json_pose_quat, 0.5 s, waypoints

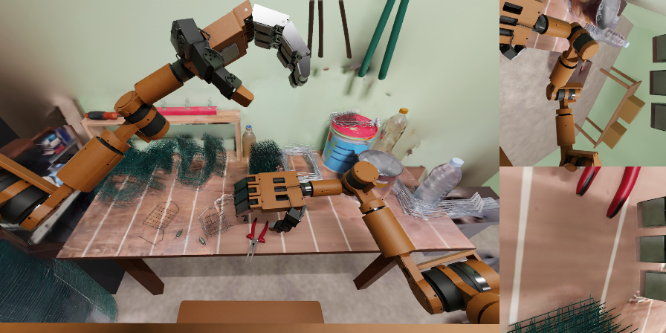R 457 -46 25, 11 -8 -99, -72 -69 -2, 69, tips -131 -47 136, -170 -124 132, -148 -154 129, -124 -180 116. L 457 -19 473, -63 -37 -69, 66 -72 -22, 91, tips -131 47 138, -183 151 124, -159 180 123, -130 203 111. Base. Head 0 43. Camera 84 2 627, 73 0 -68, 0 -100 0
{"right": {"position": [0.457, -0.046, 0.025], "rotation": [0.016, 0.918, -0.390, 0.064], "gripper": 0.069, "thumb": [-0.131, -0.047, 0.136], "index": [-0.170, -0.124, 0.132], "middle": [-0.148, -0.154, 0.129], "ring": [-0.124, -0.180, 0.116]}, "left": {"position": [0.457, -0.019, 0.473], "rotation": [0.044, 0.840, 0.372, -0.392], "gripper": 0.091, "thumb": [-0.131, 0.047, 0.138], "index": [-0.183, 0.151, 0.124], "middle": [-0.159, 0.180, 0.123], "ring": [-0.130, 0.203, 0.111]}, "base": [0.000, 0.000, 0.000], "head": [0.000, 0.751]}

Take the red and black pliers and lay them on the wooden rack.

{"right": {"position": [0.459, -0.044, 0.011], "rotation": [0.018, 0.921, -0.384, 0.065], "gripper": 0.040, "thumb": [-0.132, -0.051, 0.133], "index": [-0.145, -0.102, 0.125], "middle": [-0.117, -0.127, 0.127], "ring": [-0.095, -0.153, 0.115]}, "left": {"rotation": [0.044, 0.841, 0.371, -0.392], "gripper": 0.090, "thumb": [-0.131, 0.047, 0.139], "middle": [-0.158, 0.180, 0.123], "ring": [-0.129, 0.203, 0.111]}, "head": [0.000, 0.747]}
